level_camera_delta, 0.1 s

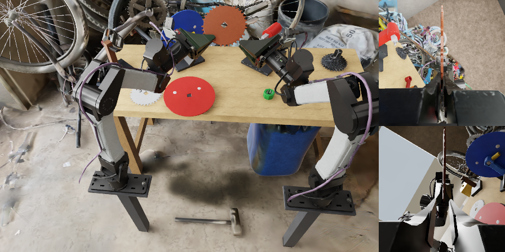R 144 550 771, -63 -35 70, 6 87 49, 22. L 37 541 804, 78 -34 52, -5 -87 -49, 4. Camera 1332, -5 78 62, 100 6 0

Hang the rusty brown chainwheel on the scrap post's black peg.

R500500500500500500501 L499498500500500499496
